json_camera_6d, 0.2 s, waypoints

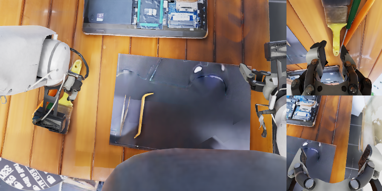R 293 -80 844, -7 -67 73, 99 -11 0, 121. L -198 -21 912, 0 23 97, -96 -26 6, 29. Camera 953, 0 -23 -97
{"right": {"position": [0.293, -0.080, 0.844], "rotation": [-0.080, -0.730, -0.679, 0.994, -0.108, -0.001], "gripper": 0.121}, "left": {"position": [-0.198, -0.021, 0.912], "rotation": [-0.267, 0.939, -0.219, -0.964, -0.260, 0.059], "gripper": 0.029}}

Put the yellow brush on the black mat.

{"right": {"position": [0.293, -0.080, 0.844], "rotation": [-0.080, -0.730, -0.679, 0.994, -0.108, -0.001], "gripper": 0.121}, "left": {"position": [-0.204, -0.021, 0.913], "rotation": [-0.261, 0.940, -0.220, -0.965, -0.255, 0.057], "gripper": 0.030}}
